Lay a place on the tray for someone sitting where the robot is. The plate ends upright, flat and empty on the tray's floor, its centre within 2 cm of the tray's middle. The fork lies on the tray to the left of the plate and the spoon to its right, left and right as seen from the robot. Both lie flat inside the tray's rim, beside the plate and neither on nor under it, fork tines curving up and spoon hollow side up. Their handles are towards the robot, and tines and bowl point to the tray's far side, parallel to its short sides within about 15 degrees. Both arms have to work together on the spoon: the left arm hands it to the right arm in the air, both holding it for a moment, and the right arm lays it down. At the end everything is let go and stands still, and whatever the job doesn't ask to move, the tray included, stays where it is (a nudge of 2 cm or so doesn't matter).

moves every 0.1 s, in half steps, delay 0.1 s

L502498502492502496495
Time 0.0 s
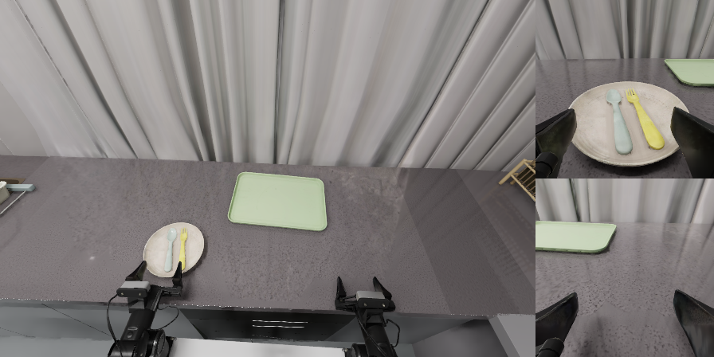C547 R573685320501521598600498499100 L426682328499514599600503501100

L504496504484504493495
L508492508471504489489
L511486512465506486491
L513486515461504486487
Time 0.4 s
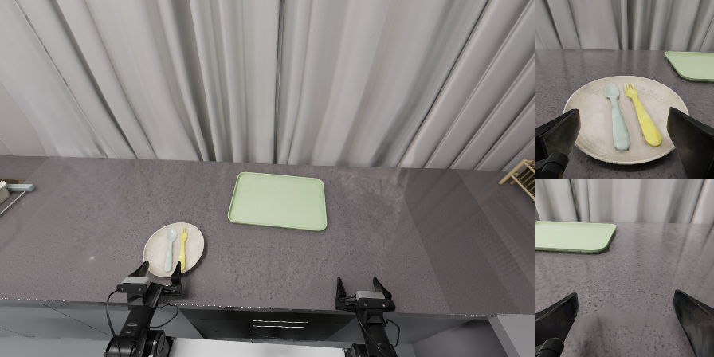C547 R573685320501521598600498499100 L427683328500525597600500500090

L513488517459504486491
L511492522457502488487
L509496524458500490490
L509498526456498490487
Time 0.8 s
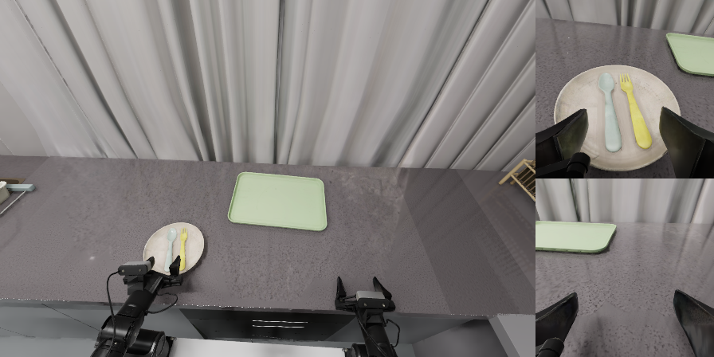C547 R573685320501521598600498499100 L429681331502546589600493501073

L511500526456498490491
L515502529456496492487
L517506529458494494490
L513508529460490498486
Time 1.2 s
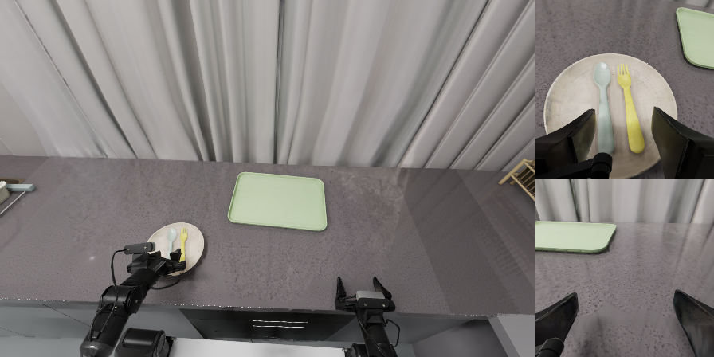C547 R573685320501521598600498499100 L430681335503564577599489505058

L509510526464488500490
L505510520468490501495
L503508514474492503490
L502508508478492503490
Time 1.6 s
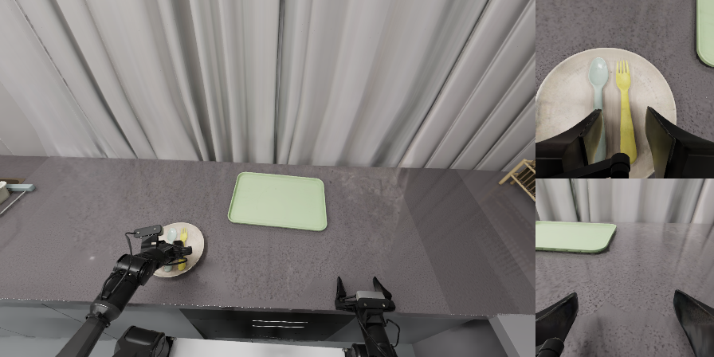C547 R573685320501521598600498499100 L432682340500578563599489513044

L502510506480494505495
L502508504482492505500
L500508504482494505500
L498506500484494505500
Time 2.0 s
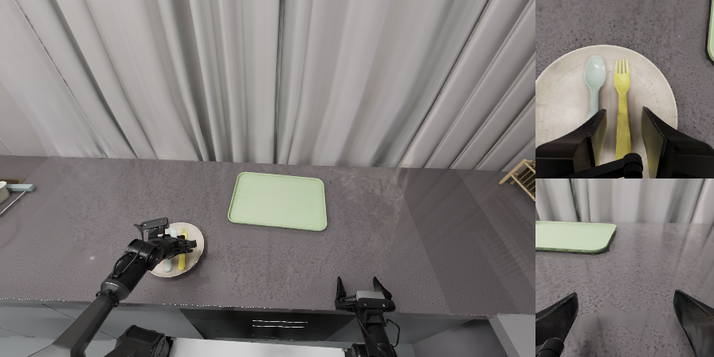C547 R573685320501521598600498499100 L433684344497584554598492518035

L496502494488496505500
L495500488492498504500
L493498486494498504500
L493500486494500504500
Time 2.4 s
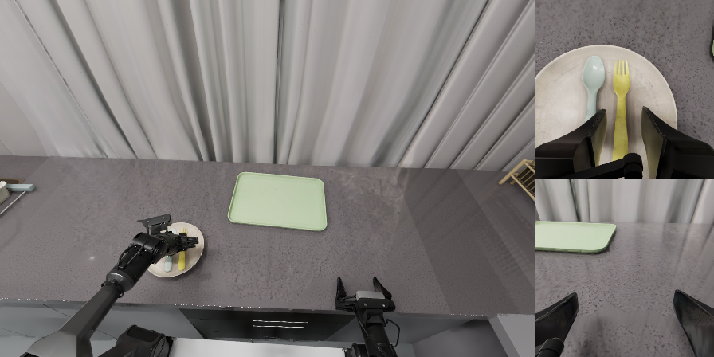C547 R573685320501521598600498499100 L434685345496586551598493520035

L493500486494500504500
L493498486494500504500
L493498486494498504500
L493500486494498504500
L493500486494500504500
L493500486494500504500
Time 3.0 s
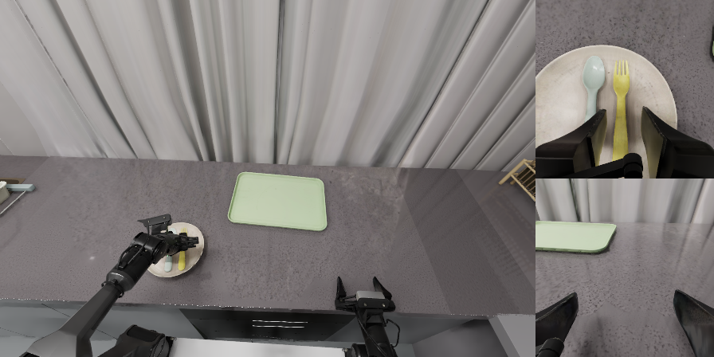C547 R573685320501521598600498499100 L434685345495586551598493520035

L493500486494500504500
L493500486494500504500
L493500486494500504500
L493498486494500504500
L493498486494500504500
L493500486494500504500
L493500486494500504500
L493500486494500504500
L493500486494500504500
L493500486494500504500
L493498488
L496498492
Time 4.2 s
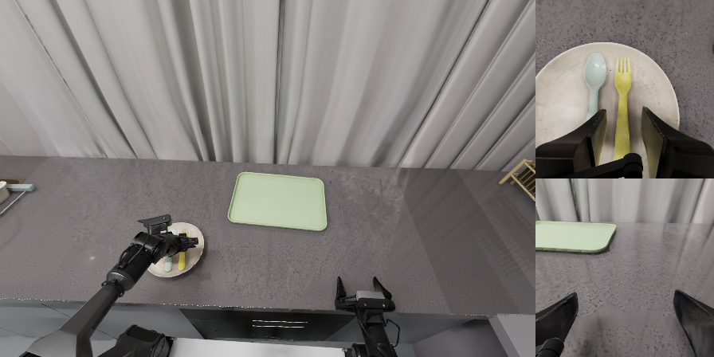C547 R573685320501521598600498499100 L433685344495587549598495520035

L498496496
L498496496
L498496498
L500502498498500500500
L500508498496500502500
L500512500494500502500
L500516500492500502500
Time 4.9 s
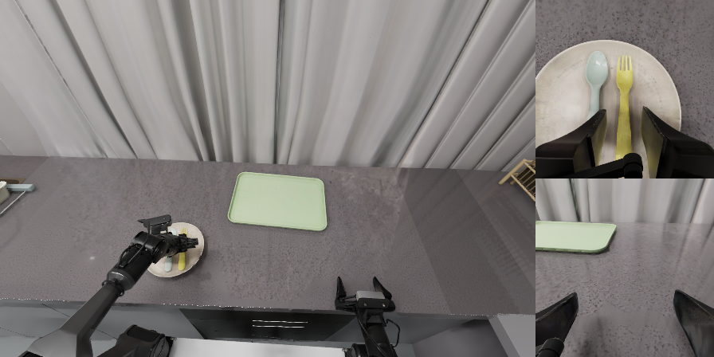C547 R573685320501521598600498499100 L433686344494588548598496520035

L500516500492500502500
L500514500492500502500
L500516500492500502500
L500518500492500502500
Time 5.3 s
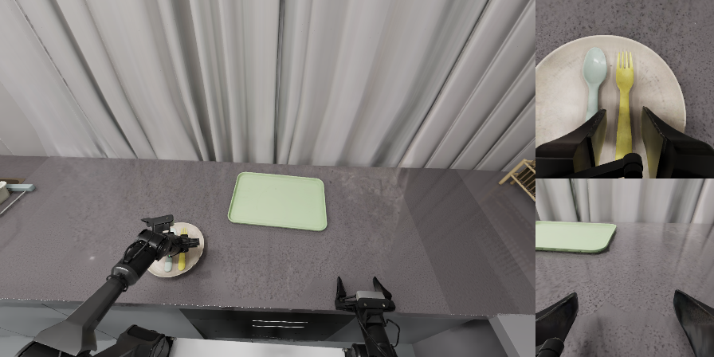C547 R573685320501521598600498499100 L433688344493589544598498520035

L500516498492500502500
L500514498492500502500
L500516498492500502500
L500514498494500502500
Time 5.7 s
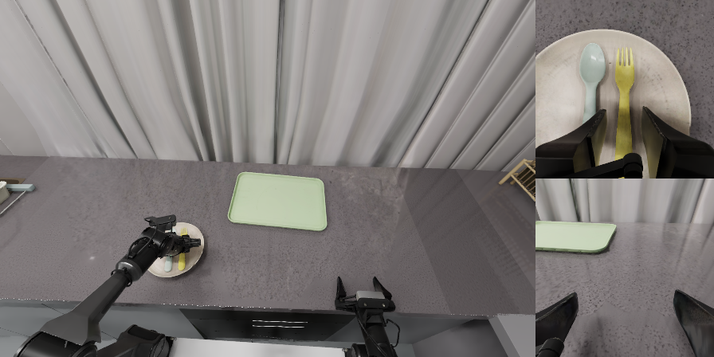C547 R573685320501521598600498499100 L434691345492591541598499520035

L500516496492500502500
L500516496492500502500
L498516496492500502500
L498516496492500502500
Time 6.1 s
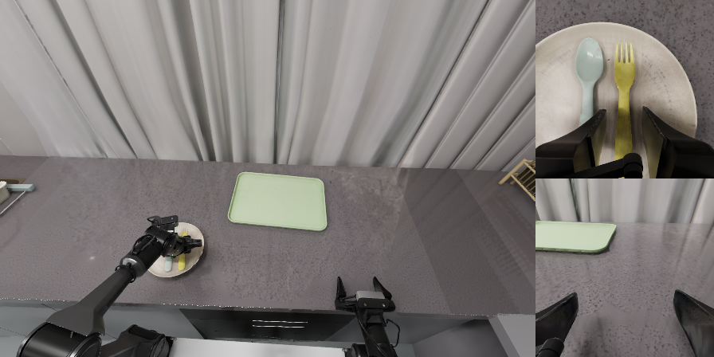C547 R573685320501521598600498499100 L434693345491592537598501520035

L498516496492500502500
L498514494494500502500
L498512494494500502500
L500510494
